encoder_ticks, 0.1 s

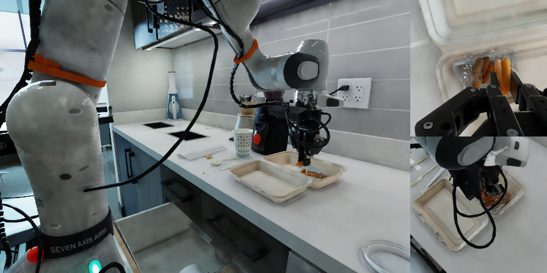R joints -7 21 -2 -111 2 133 7, 614 -90 70, 1 0 -100, 30 95 1, 19. Camera -20 -449 314, 57 79 -23, 81 -59 -3
1971,2288,2027,788,2065,3557,2128,19

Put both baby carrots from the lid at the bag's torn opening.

1966,2296,2027,800,2061,3546,2121,0
